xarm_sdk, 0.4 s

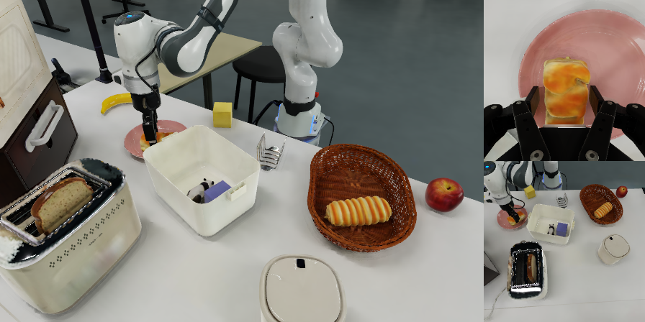R 526 -207 47, 1 0 -100, -71 -71 -1, 67. Camera 1011 460 626, -62 -44 -65, -58 81 0
arm.set_servo_cartesian([526.2, -207.2, 47.4, -179.6, -0.5, -44.8])
arm.set_gripper_position(640)

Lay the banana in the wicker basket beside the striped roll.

arm.set_servo_cartesian([503.8, -244.1, 139.5, -180.1, 0.2, -44.3])
arm.set_gripper_position(635)
